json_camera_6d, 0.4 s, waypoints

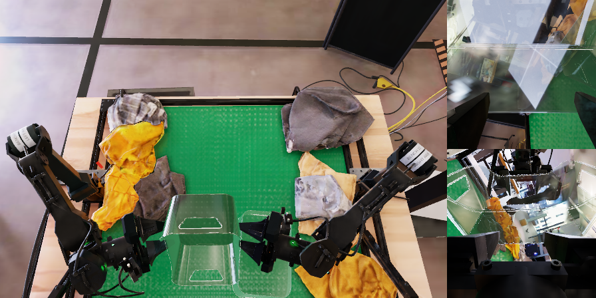R 43 210 745, -94 -21 26, -1 -75 -66, 66. L -136 208 745, 94 -24 26, 0 73 68, 69. Camera 1024, 0 -42 -91
{"right": {"position": [0.043, 0.210, 0.745], "rotation": [-0.330, 0.631, -0.702, -0.015, -0.747, -0.665], "gripper": 0.066}, "left": {"position": [-0.136, 0.208, 0.745], "rotation": [0.353, 0.634, -0.688, 0.004, 0.734, 0.679], "gripper": 0.069}}

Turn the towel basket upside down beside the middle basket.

{"right": {"position": [0.039, 0.215, 0.738], "rotation": [-0.260, 0.702, -0.663, -0.009, -0.688, -0.726], "gripper": 0.067}, "left": {"position": [-0.134, 0.216, 0.740], "rotation": [0.290, 0.711, -0.641, 0.000, 0.670, 0.743], "gripper": 0.070}}
